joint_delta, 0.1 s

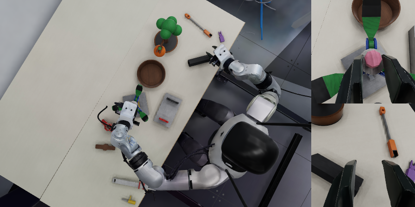R joints 9 -35 -32 -46 69 68 -35, 239 -287 85, 77 -23 -60, -23 -97 9, 32. L joints -82 54 -63 33 -44 22 -64, 382 96 126, 17 -69 -70, -97 -24 1, 19. Camera 293 65 1083, 2 -3 -100, -83 -56 0

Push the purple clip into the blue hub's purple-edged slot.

R510537464552516498456499 L500500500500500500500488
